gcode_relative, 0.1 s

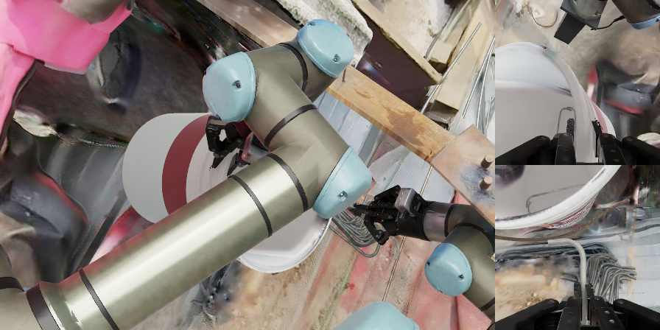R 609 -45 115, -6 74 -66, 100 9 1, 7. L 466 193 380, -37 30 -88, -26 87 41, 21. Camera 189 -23 1242, 32 19 -93, 52 -85 0

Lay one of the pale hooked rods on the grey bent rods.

T1 G91 G1 X1.4 Y5.6 Z-4.3 A-1.2 B1.6 C-0.6 S0.0
T2 G91 G1 X0.0 Y0.0 Z0.0 A0.0 B0.0 C0.0 S0.3
